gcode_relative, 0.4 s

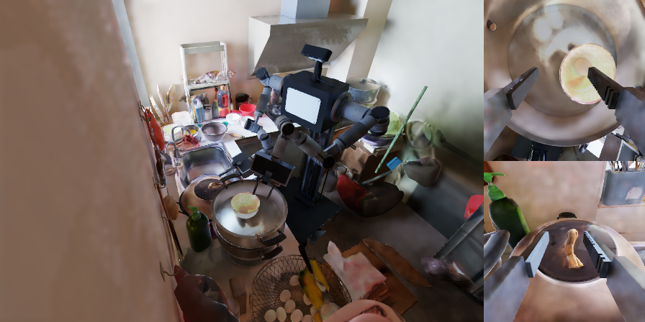R 569 -100 224, 92 -24 -32, -27 -96 -7, 40. L 596 221 363, 35 -3 -94, 41 -89 18, 57. Camera 1115 711 1113, -50 -60 -62, -76 64 0

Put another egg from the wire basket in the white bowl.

T1 G91 G1 X0.0 Y0.0 Z0.0 A0.0 B0.0 C0.0 S39.8
T2 G91 G1 X-9.7 Y109.0 Z6.8 A-0.2 B-4.0 C1.6 S55.8
